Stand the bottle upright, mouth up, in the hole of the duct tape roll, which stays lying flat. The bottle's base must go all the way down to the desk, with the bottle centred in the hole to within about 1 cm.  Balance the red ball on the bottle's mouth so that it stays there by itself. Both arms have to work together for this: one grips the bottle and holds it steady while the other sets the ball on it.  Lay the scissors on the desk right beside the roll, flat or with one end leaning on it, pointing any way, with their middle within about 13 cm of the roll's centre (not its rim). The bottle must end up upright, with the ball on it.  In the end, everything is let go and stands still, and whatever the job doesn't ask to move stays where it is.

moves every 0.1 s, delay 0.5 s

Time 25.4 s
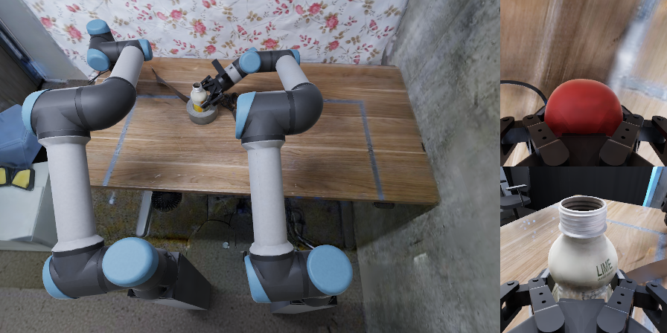C560 R449720451420542457453501588062 L362736487500600499528499404063

L500494501
L500495501
L500496501
L500498501
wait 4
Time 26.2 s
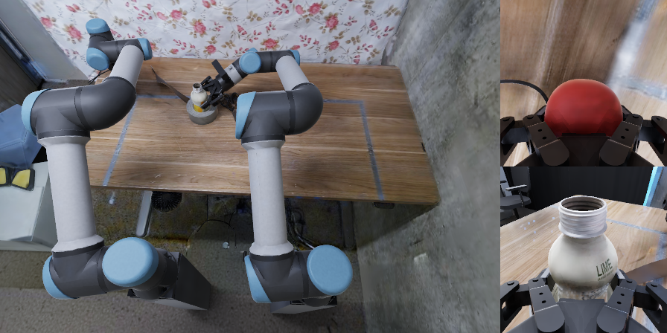C560 R449721451420542457453501588062 L362735487500600499528499404063

L500491500
L500481500
L507461497
L513443495
L534434486
L553430479
L571433472
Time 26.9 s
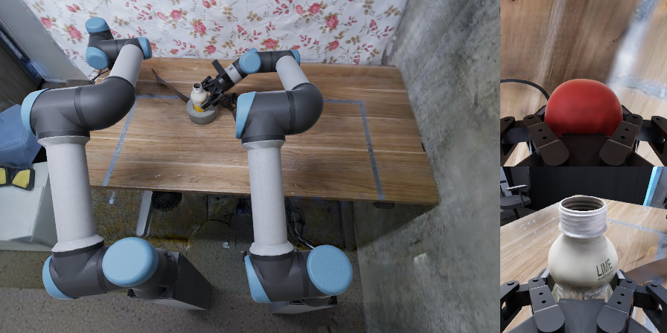C560 R450721451420542457453501588062 L362733487500600499528499404063

L583438467
L591444463
L595448461
L598451460
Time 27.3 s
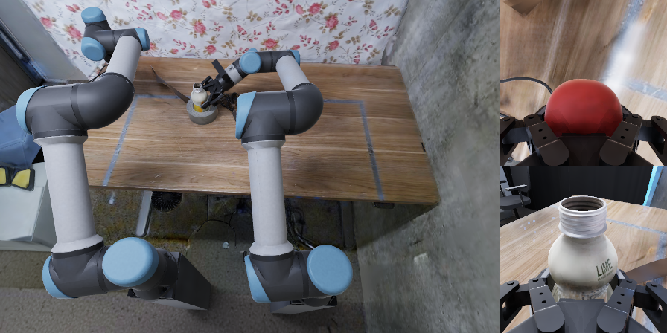C560 R450721451420542457453501588062 L366720485500600500528500404063

L599454460
L601458459
L602461458
L603469457
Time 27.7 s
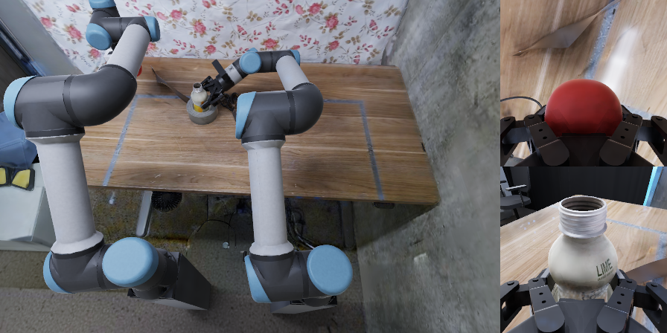C560 R450720451420542457453501588062 L386705478500600500528500404063

L604475457
L600485458
L595492461
L581503466
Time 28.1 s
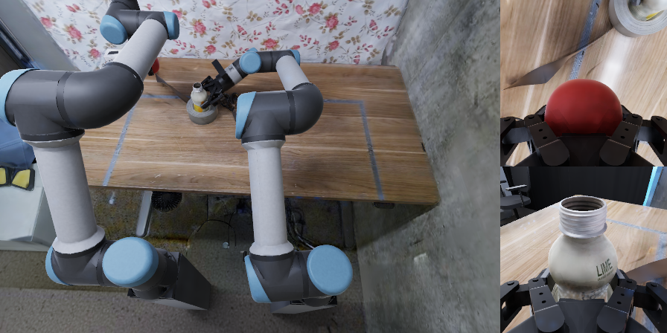C560 R450720451420542457453501588062 L409693468500600500528500404063

L569511471
L548517480
L531520487
L517517492
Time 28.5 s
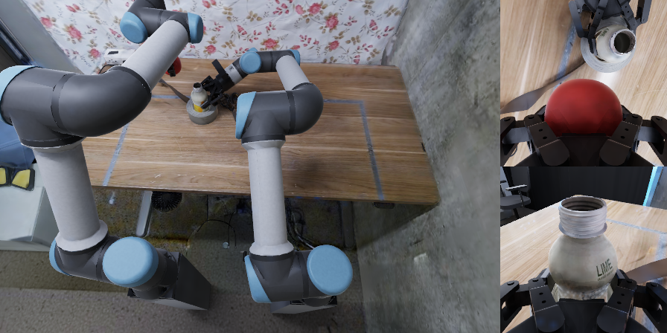C560 R450720451420542457453501588062 L436687458500600500528500404063

L509513496
L505508497
L503506498
L502504499
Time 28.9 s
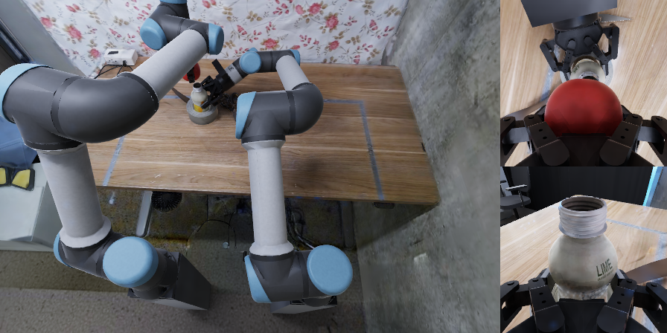C560 R450720451420542457453501588062 L449689452500600500528500404063

L501504499
L501503499
L501503499
L501503499
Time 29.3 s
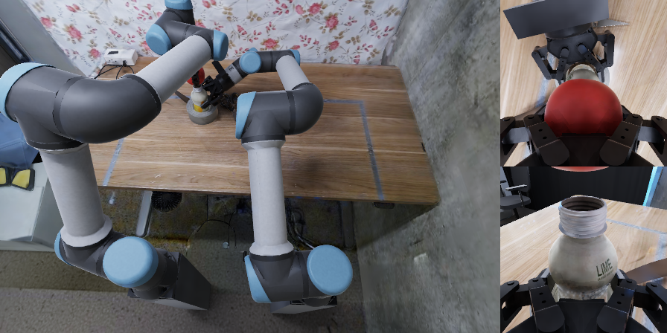C560 R450720451420542457453501588062 L451691452500600500528500404063

L501503499
L501503499
L501503499
L501503499
L501502499
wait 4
L500503501
